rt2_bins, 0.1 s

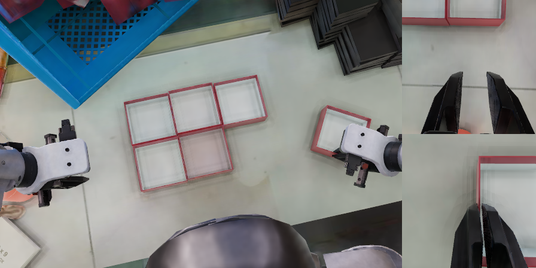R 162 -262 28, 28 45 -85, 86 -51 1, 2. L 215 190 109, 0 -44 -90, -100 -1 1, 21. Camera 105 16 708, 22 -5 -98, -21 -98 0

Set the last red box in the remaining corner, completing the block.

0 128 128 128 126 123 128 255 128 128 128 128 128 128 187
